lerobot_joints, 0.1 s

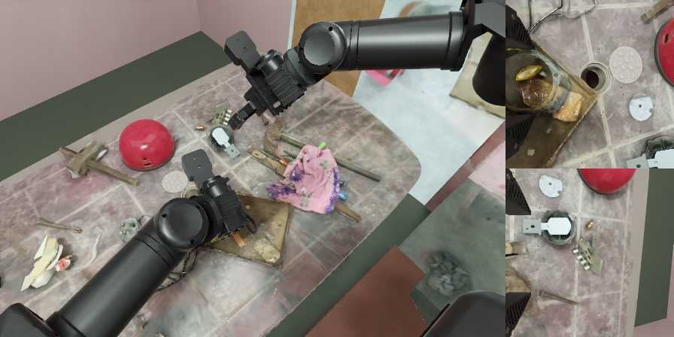R joints -113 -47 120 -85 -136 36 -42, 624 -288 159, 49 -9 -87, 1 -99 11, 92. L joints -82 15 -94 -84 140 24 74, 503 -63 51, 35 1 -94, -19 -98 -8, 78. Camera 181 73 752, 43 -36 -83, -64 -77 0
{"right_j1.pos": -112.6, "right_j2.pos": -47.3, "right_j3.pos": 120.2, "right_j4.pos": -84.6, "right_j5.pos": -136.4, "right_j6.pos": 35.7, "right_j7.pos": -42.3, "right_grip.pos": 85, "left_j1.pos": -81.5, "left_j2.pos": 14.5, "left_j3.pos": -94.1, "left_j4.pos": -84.2, "left_j5.pos": 139.7, "left_j6.pos": 24.5, "left_j7.pos": 74.3, "left_grip.pos": 72}

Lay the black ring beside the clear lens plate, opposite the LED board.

{"right_j1.pos": -112.6, "right_j2.pos": -47.3, "right_j3.pos": 120.2, "right_j4.pos": -84.6, "right_j5.pos": -136.4, "right_j6.pos": 35.7, "right_j7.pos": -42.3, "right_grip.pos": 85, "left_j1.pos": -81.7, "left_j2.pos": 14.8, "left_j3.pos": -93.9, "left_j4.pos": -84.6, "left_j5.pos": 139.7, "left_j6.pos": 24.4, "left_j7.pos": 74.3, "left_grip.pos": 53}
